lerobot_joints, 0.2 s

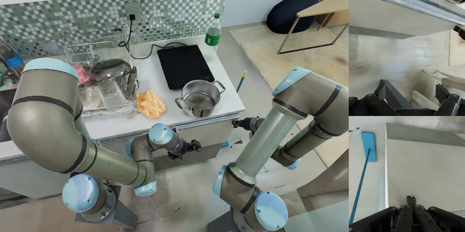R joints 57 -46 134 -192 -52 -52, 541 -332 -102, 49 42 -76, -46 87 18, 0. L joints 15 -82 146 -182 -88 -274, 249 -59 44, 16 -44 -88, 30 -83 47, 87. Camera -130 3 949, 55 3 -84, 8 -100 2
{"right_j1.pos": 56.6, "right_j2.pos": -45.9, "right_j3.pos": 134.1, "right_j4.pos": -192.0, "right_j5.pos": -51.7, "right_j6.pos": -52.4, "right_grip.pos": 0, "left_j1.pos": 14.7, "left_j2.pos": -82.2, "left_j3.pos": 146.0, "left_j4.pos": -181.5, "left_j5.pos": -87.9, "left_j6.pos": -274.4, "left_grip.pos": 100}

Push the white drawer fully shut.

{"right_j1.pos": 56.9, "right_j2.pos": -45.7, "right_j3.pos": 133.6, "right_j4.pos": -192.1, "right_j5.pos": -51.8, "right_j6.pos": -52.0, "right_grip.pos": 0, "left_j1.pos": 14.7, "left_j2.pos": -82.2, "left_j3.pos": 146.0, "left_j4.pos": -181.5, "left_j5.pos": -87.9, "left_j6.pos": -274.4, "left_grip.pos": 100}
